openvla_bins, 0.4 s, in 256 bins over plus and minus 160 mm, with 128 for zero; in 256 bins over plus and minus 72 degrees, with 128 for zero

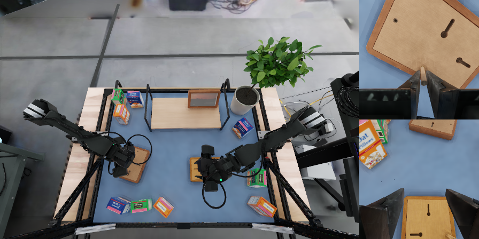R 78 225 754, -67 31 67, -1 -91 41, 52. L -285 205 858, 5 43 90, 23 87 -43, 7. Camera 920, 0 -41 -91

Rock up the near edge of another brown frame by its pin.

128 128 128 128 128 128 171 156 121 112 128 137 147 0
